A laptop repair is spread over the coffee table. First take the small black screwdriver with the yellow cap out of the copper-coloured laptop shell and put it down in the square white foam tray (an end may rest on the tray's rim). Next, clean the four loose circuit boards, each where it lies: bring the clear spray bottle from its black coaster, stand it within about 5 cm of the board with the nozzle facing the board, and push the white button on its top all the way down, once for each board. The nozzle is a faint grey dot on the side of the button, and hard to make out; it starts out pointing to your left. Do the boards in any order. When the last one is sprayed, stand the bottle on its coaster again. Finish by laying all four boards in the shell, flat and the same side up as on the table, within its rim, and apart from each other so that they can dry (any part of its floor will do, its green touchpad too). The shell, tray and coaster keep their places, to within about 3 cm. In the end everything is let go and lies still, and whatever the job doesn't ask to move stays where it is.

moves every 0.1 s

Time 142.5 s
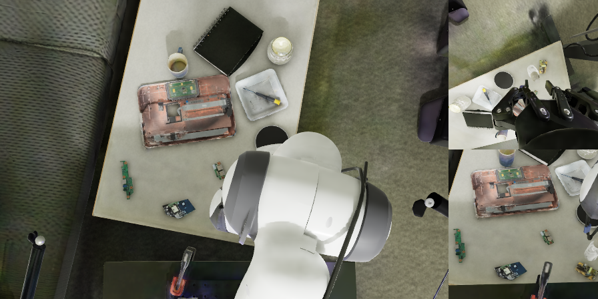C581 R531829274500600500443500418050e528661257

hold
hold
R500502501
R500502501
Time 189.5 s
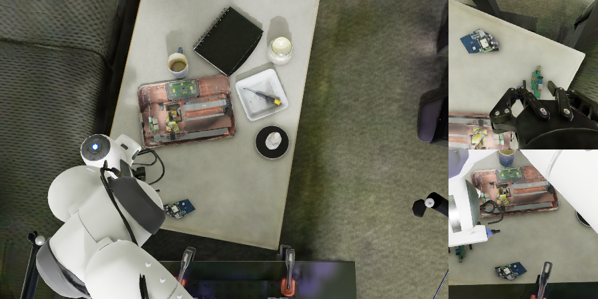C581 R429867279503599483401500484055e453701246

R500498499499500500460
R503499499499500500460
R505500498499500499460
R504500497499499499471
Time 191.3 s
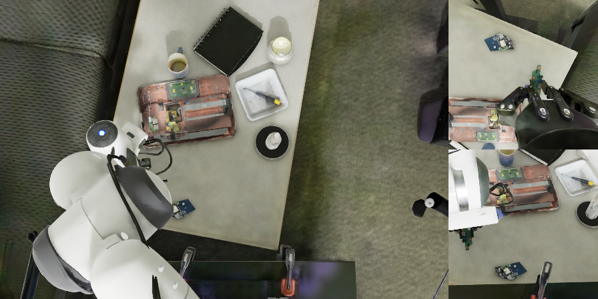C581 R437852285502598482401499484028e457687250

R532491520
R530497520
R528499522
R532500527501500499490
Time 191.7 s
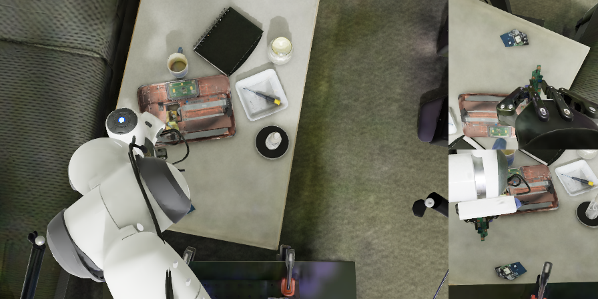C581 R447851291502598482401499484028e463686254

R524500523
R525500527
R526500530
R530500535
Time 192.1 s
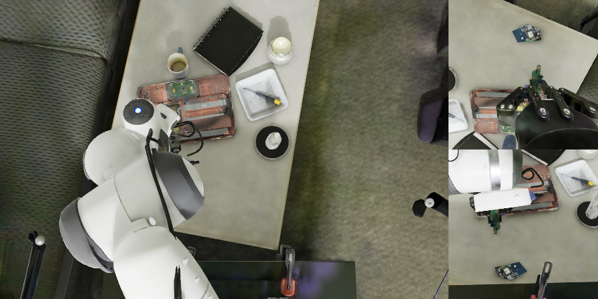C581 R457851297503598482401500485028e468686257

R522501529
R524502530
R526503532
R530504535
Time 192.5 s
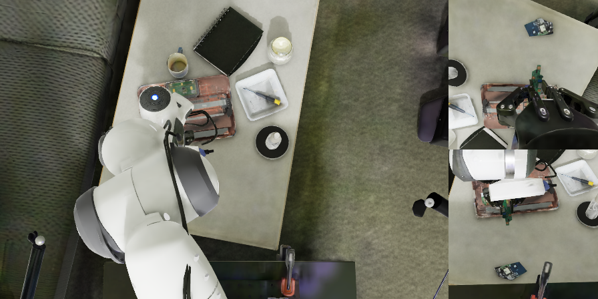C581 R465849304502598482401499485028e474686259

R523506530
R525507531
R527509532
R531510536
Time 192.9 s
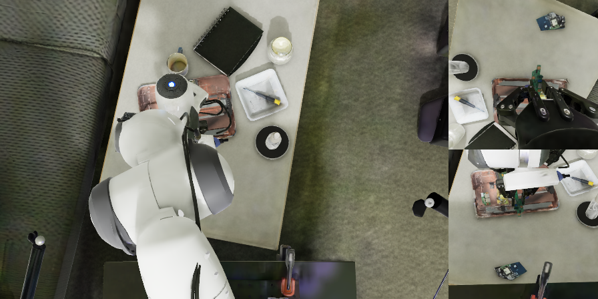C581 R474848311502598481401499485028e479686261

R523511530
R525511532
R526511534
R531511538
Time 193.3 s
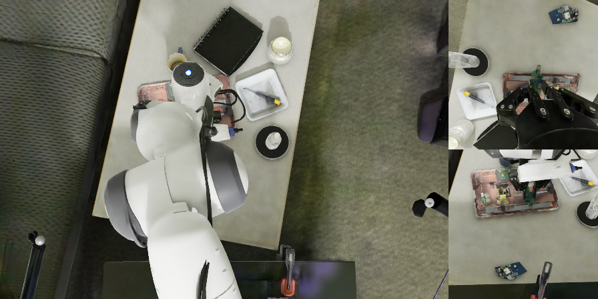C581 R483848317502598481401499485028e484689263

R523511532
R525514533
R524517532
R524519533
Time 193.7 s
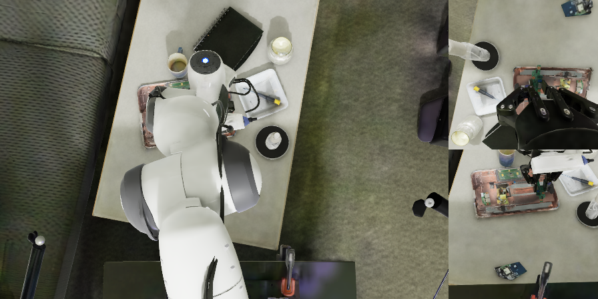C581 R492849324502598481401499485028e489692265

R518518528
R512522524
R507525520502499499490
R503527517502499498490
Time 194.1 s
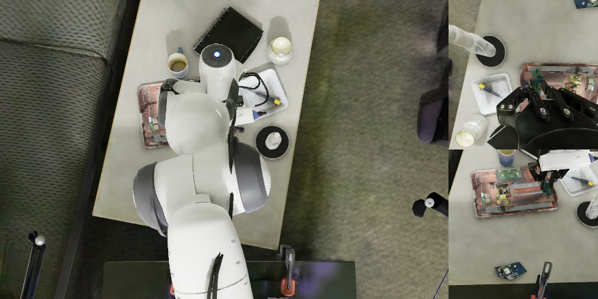C581 R497852328502598481401499486028e492697265

R501524515502499498490
R499523513
R498521513
R498519512
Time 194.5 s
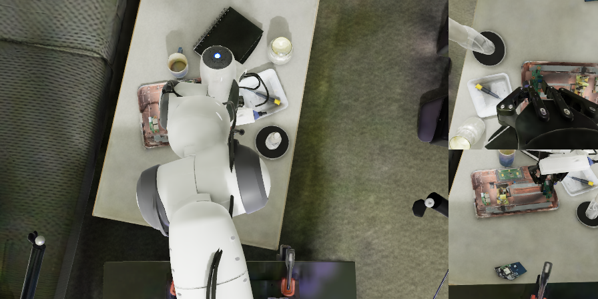C581 R498856329502598482401499485028e493702265

R498517512
R498516511
R498516510
R498516510
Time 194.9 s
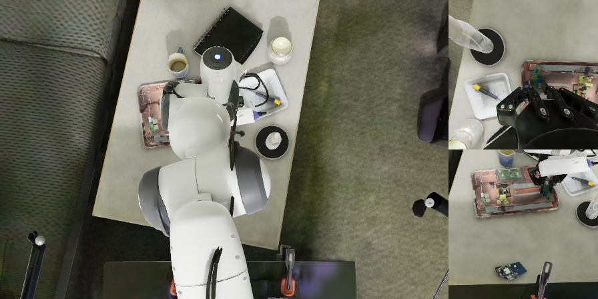C581 R498859329502598482401499485028e493705265

R498515510
R498513510
R498511509
R498509509
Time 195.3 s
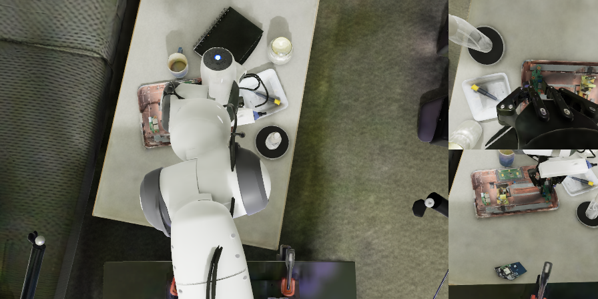C581 R498860329502598482401499485028e493707264

R498508509
R498507509
R497504510
R497501509
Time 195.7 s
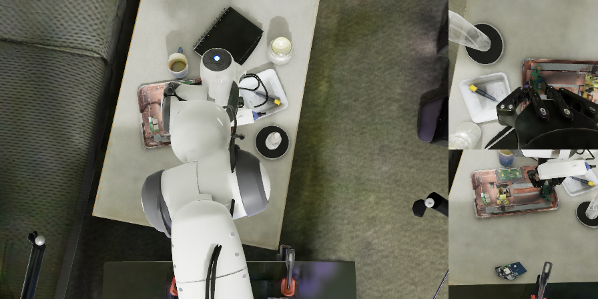C581 R498863331503598482401500485028e493710264

R497499506
R498498503
R499498500
R501498499
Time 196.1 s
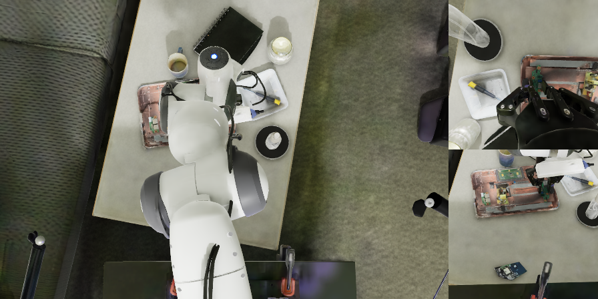C581 R497862332504599483401501485028e493711263

R501499498
R501499498
R500499498
R500499498
R500499498
R500499498
R500499498
R500499498
R500499499
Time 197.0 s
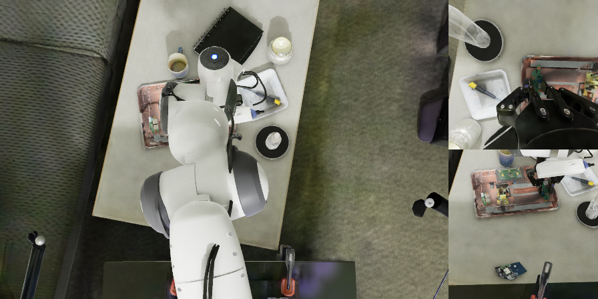C581 R498863332504598483401501485028e493711263

hold
R499498500
R499498500
R499498500500500501514
R499498500500500501512
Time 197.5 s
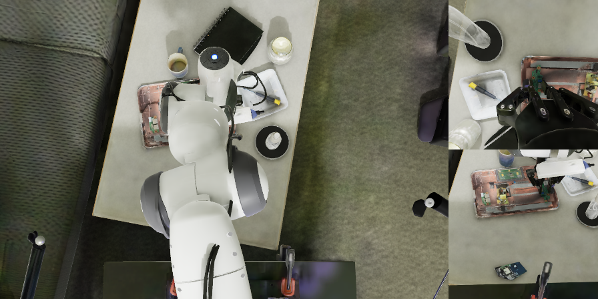C581 R498863332504598483401501485031e493711264

R499498500500500501512
R499498500500500501505
hold
hold
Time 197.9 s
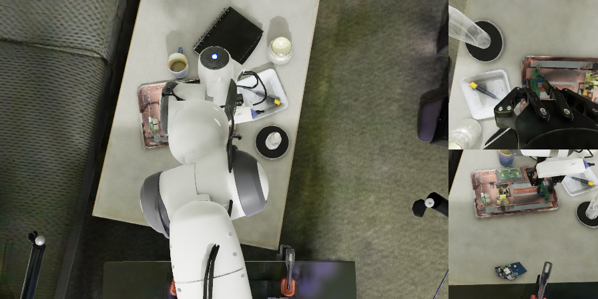C581 R498862332504598483401501485040e493711264

hold
hold
hold
hold
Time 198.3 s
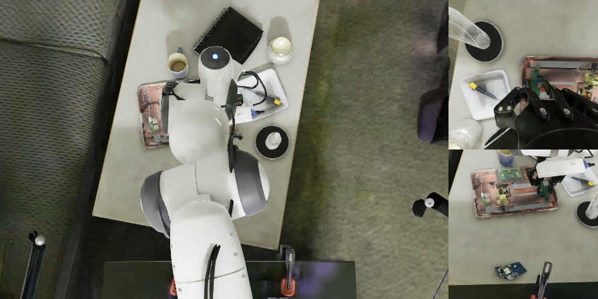C581 R497862332503598483401500485040e493710264

hold
R500487500
R500474501
R495468489500506500535
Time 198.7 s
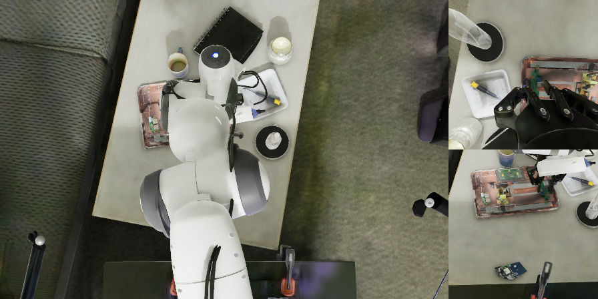C581 R497859332503598482401500485041e493707264

R489466476500513500535
R489476476500513500532
R486485466500517499522
R485492461500522499512
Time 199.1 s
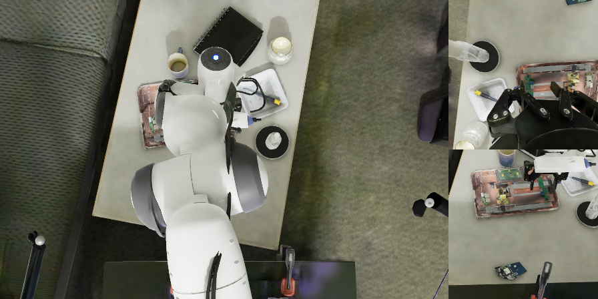C581 R494853325498598481400498497073e491697265

R489497468500518498500
R489498466500520498500
R487498465500523498500
R490497474501519498500
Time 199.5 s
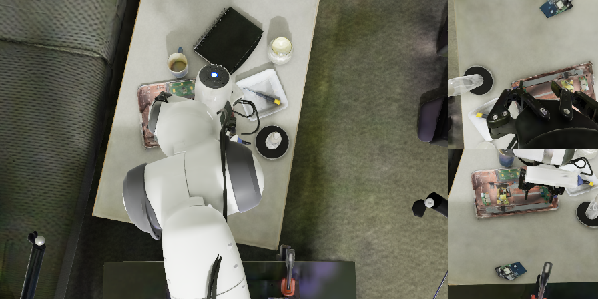C581 R489853314494598480401497516075e489692265

R489497471500521498500
R488496468500523498500
R492497476501519498500
R491497472501521498500
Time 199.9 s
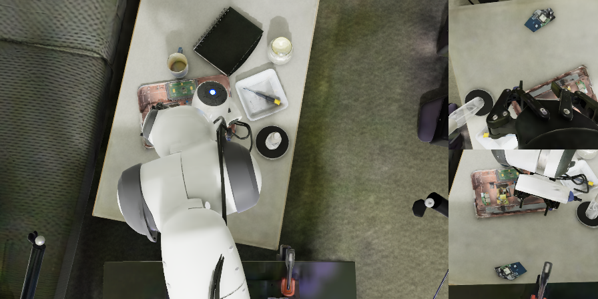C581 R485853304490597479406497533075e488688264

R489498469500524498500
R492498477500520498500
R491498473500521498500
R490498471500524498500
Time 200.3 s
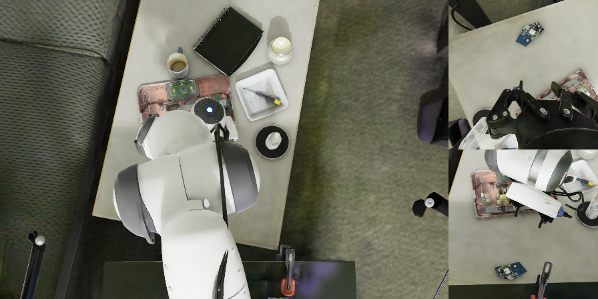C581 R480853295486597480413498550075e488686264

R494498478501520498500
R493498474500522499500
R492498471500524499500
R495498479500520499500
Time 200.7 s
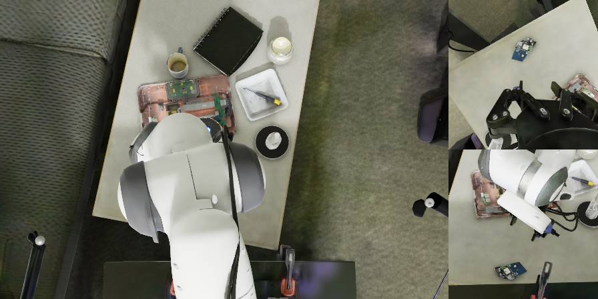C581 R476853285482597482424498565075e490684264

R494499475500522498500
R493500472499525498500
R495500478500521498500
R494502474499522498500
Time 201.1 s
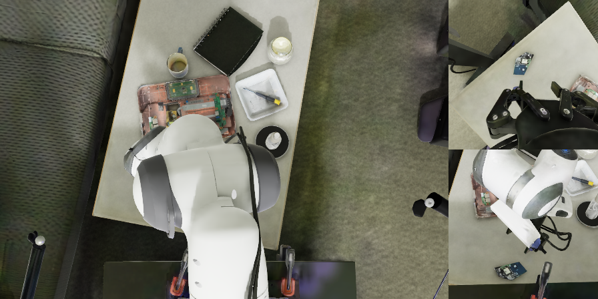C581 R471851277479596485438498578075e497684265

R495505473499523498500
R496508476499521498500
R496511476499518499500
R498512479499515499500
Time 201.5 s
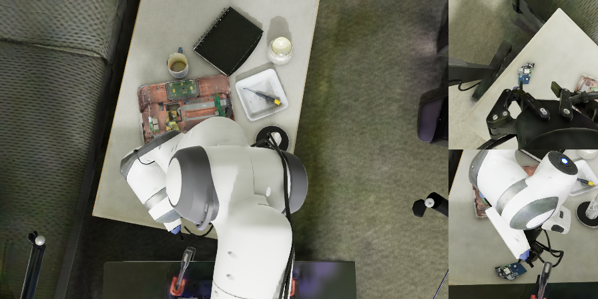C581 R468850269476596488452499587075e508687266

R499513480499513498500
R499513483499511498500
R499513487500508498500
R499513490500506498500
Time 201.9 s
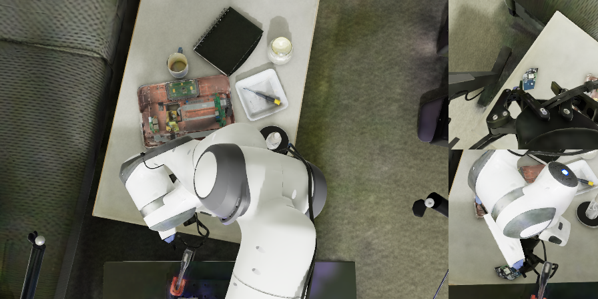C581 R467850264475596489459500591075e516693266

R500512491500504498500
R500512491500504498500
R501512492501503498500
R501511493501504498500e499512500
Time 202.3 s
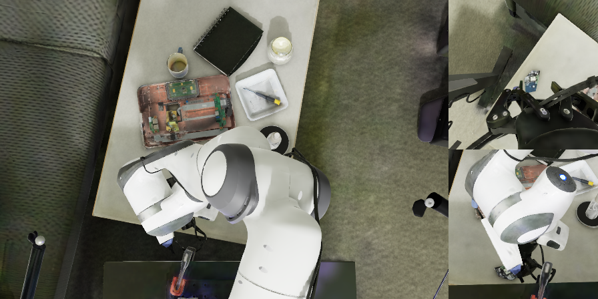C581 R465850261475596489459499591075e519696266

R502512493500504498500e496510500
R504511494500504497500
R506511496499504497500
R507511499500503497500
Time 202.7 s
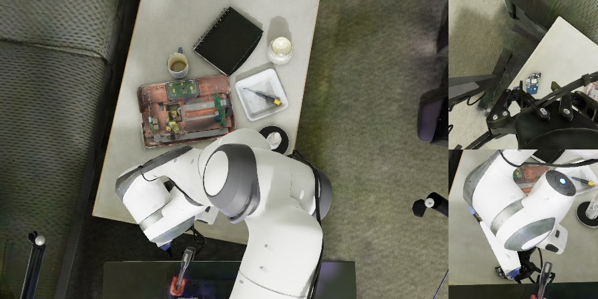C581 R464850260474596489459499591075e519696266

R507511500500503497500
R507511500500503497500
R507511500500503497500
R506511500500503497500
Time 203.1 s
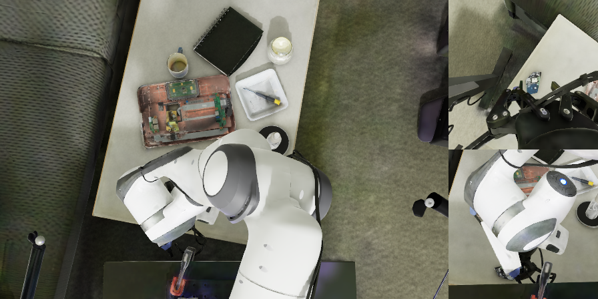C581 R465851260474596489461500592075e519696266

R504509500500502497500
R501507501
R499505503
R499503503
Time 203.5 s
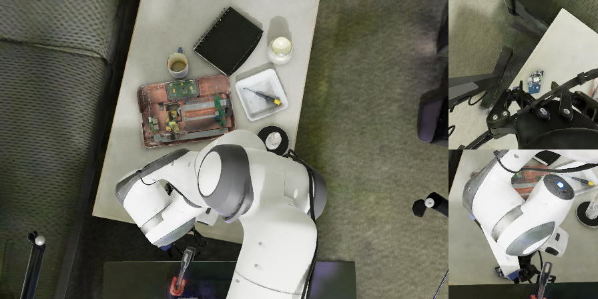C581 R466853259476597490462501592075e517698266

R500501502
hold
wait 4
R500509499500501501500
R499517499
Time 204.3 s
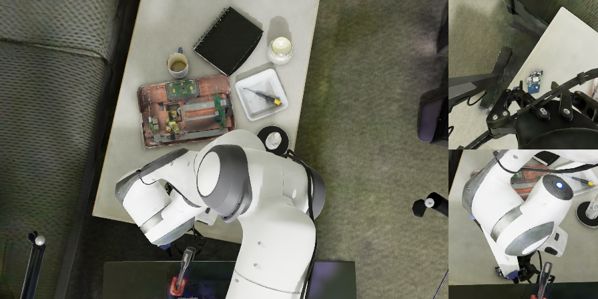C581 R466854260477597490462500593075e517699266

R499518499500502501500
R499521500
R498520500e495517499
R498519502e492514499
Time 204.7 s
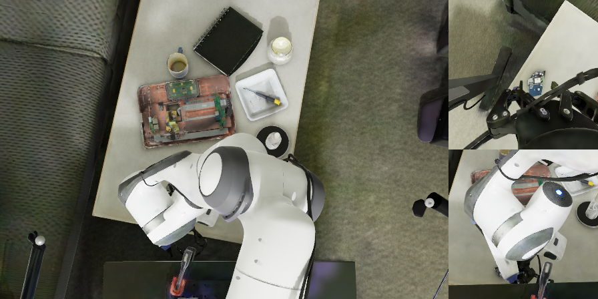C581 R466859259476597490464500593075e517703265

R498514501
R496512500
R495510501
R495510501
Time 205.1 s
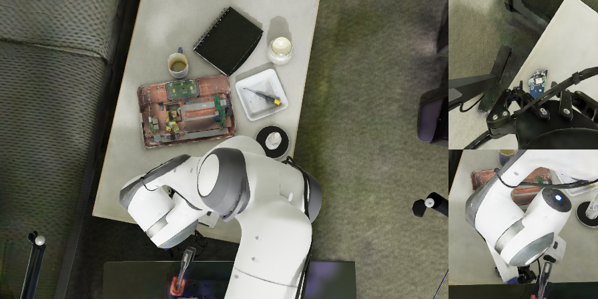C581 R466862259476597491464500593075e516706265

R495510501
R496510501
R496509500
R496508500e488501501
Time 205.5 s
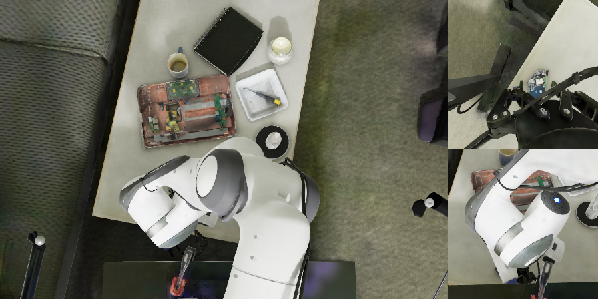C581 R466865260476597491464500593075e516708265

R496506500e488499501
R496504499
R495501497
R494500498
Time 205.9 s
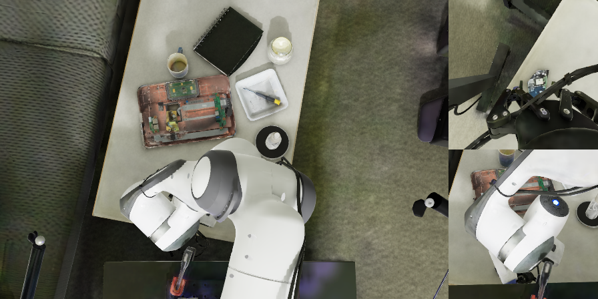C581 R466866260477597492464499593075e514709265

R495499499
R497499500
hold
R500498501
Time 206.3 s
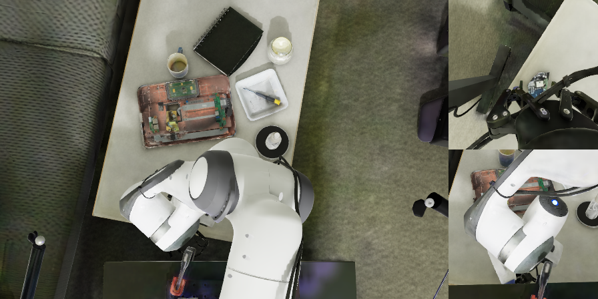C581 R465867259476597491464500593075e513708265

R500497501
R500497501
R500498500
R501498499
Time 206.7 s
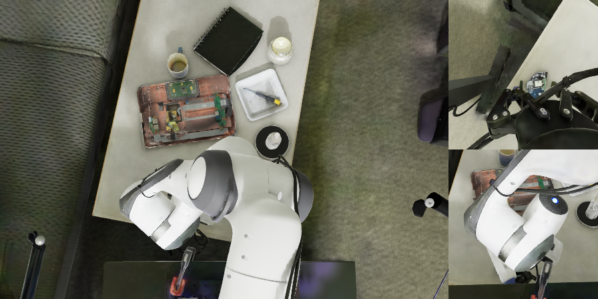C581 R465866260475597491464500593075e513708265

R501499498
R501499497
R501499497
R500499498
hold
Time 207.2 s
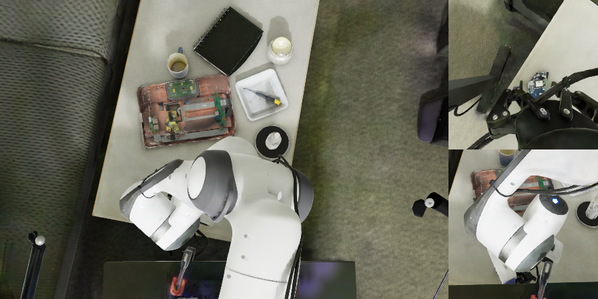C581 R465866259476596490463500593075e513708265

hold
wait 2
Re512509497
Re523518494
hold
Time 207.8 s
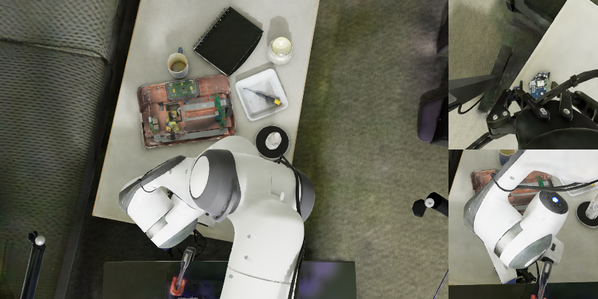C581 R465864259476596489463501593075e514708265

R499503505
R501508502
R502509496
R499506495
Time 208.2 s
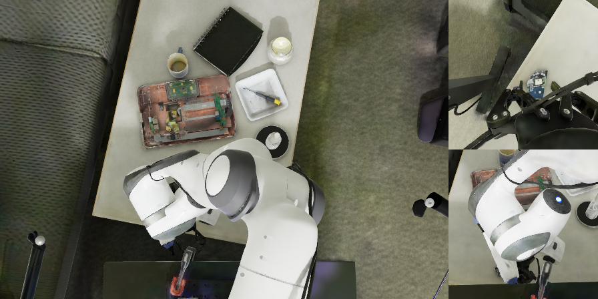C581 R466866260475596490464500593075e519711264

R497503497
R497499501
R499497503
R502497503
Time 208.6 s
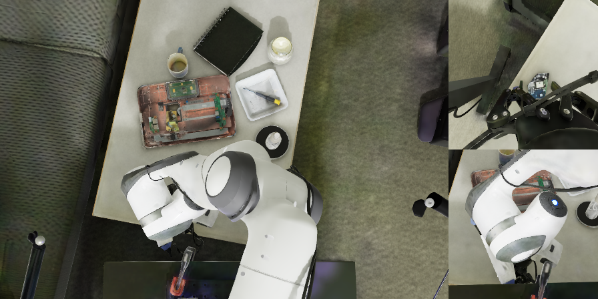C581 R465867259475596491464500593075e519713263

R502497502
R502497500
R502497500
R502497500
R502497500
R502497499
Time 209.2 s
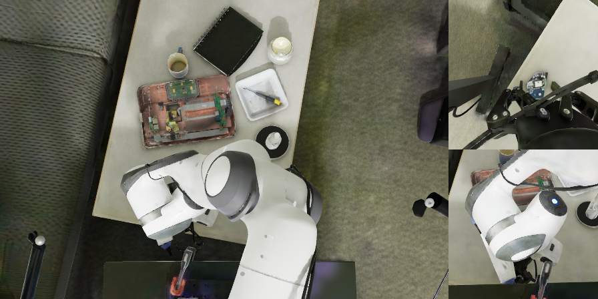C581 R465866260476597491464500593075e519713263

R502498498
R501499497
R501499497
R500499498
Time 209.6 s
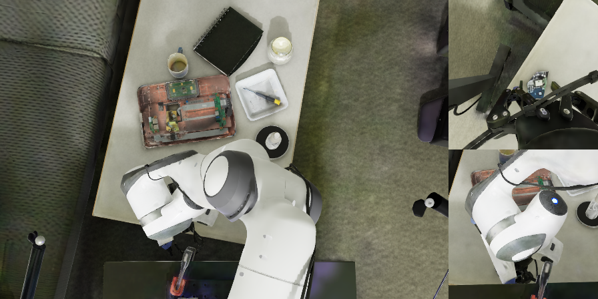C581 R465866260476597491463500593075e518712264

hold
hold
hold
hold
hold
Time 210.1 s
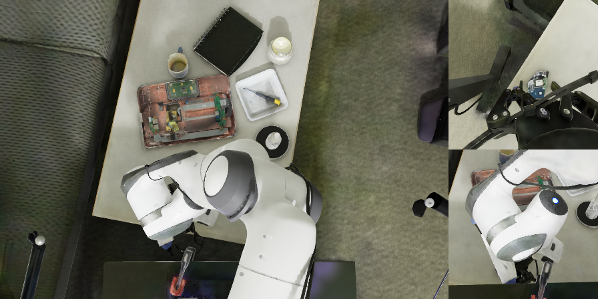C581 R465866260476597491463500593075e518712264

hold
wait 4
R500502500
R500504500
R500504500
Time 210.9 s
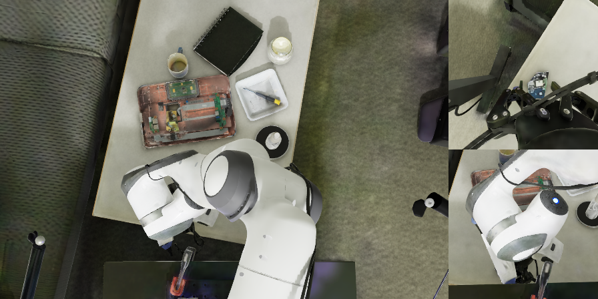C581 R465866259476596490464500593075e518712264

R500503500e494500501
R499503501e494500501
R499503502
R498501502
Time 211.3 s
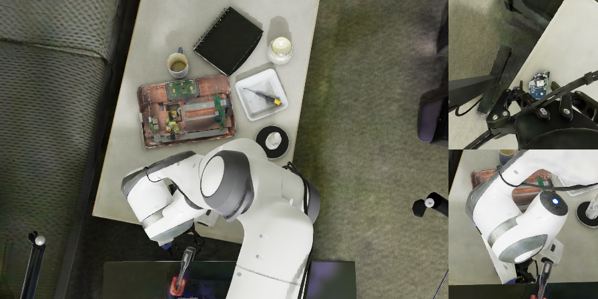C581 R465866259476597490464501593075e517711264

R498501502
R500501502501500500460
R501501501500500500460
R501500500500500500460
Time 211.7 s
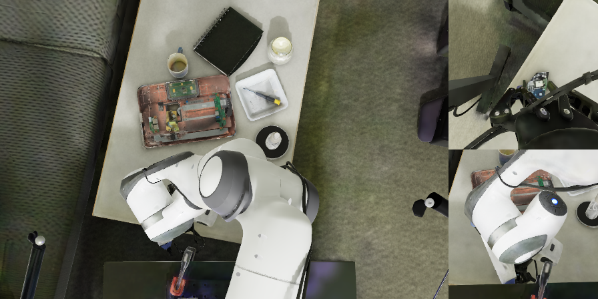C581 R465866260476597491464500593056e517711264

R500500500500500500460
R500501498500500500460
R500501497500500500460
R499501498500500500460
